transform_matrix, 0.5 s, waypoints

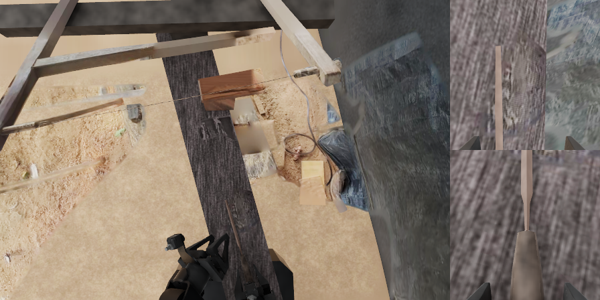R 384 -17 17, 65 18 -74, 26 -96 0, 43. L 491 59 92, 57 -47 -67, 20 -72 67, 49. Camera 664 43 751, 7 -1 -100, -2 -100 1
right matrix: 0.716 0.265 0.646 0.384 0.195 -0.964 0.179 -0.017 0.670 -0.002 -0.742 0.017; gripper: 0.043
left matrix: 0.796 0.200 0.572 0.491 0.517 -0.717 -0.468 0.059 0.316 0.668 -0.674 0.092; gripper: 0.049

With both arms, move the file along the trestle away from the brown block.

right matrix: 0.665 0.268 0.697 0.347 0.182 -0.963 0.197 -0.026 0.725 -0.004 -0.689 0.081; gripper: 0.056
left matrix: 0.796 0.200 0.572 0.491 0.517 -0.717 -0.468 0.059 0.316 0.668 -0.674 0.093; gripper: 0.050
